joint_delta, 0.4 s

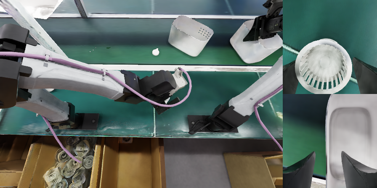R joints -37 121 100 -40 -31 -43, 436 -554 105, 64 16 -76, 25 -97 0, 46. L joints -78 98 54 -5 -9 -11, 106 -82 60, 30 -59 -75, -89 -45 0, 87. Camera -87 2 567, 38 1 -92, 2 -100 -1

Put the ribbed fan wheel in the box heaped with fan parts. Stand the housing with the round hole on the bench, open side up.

L507502500501501506500
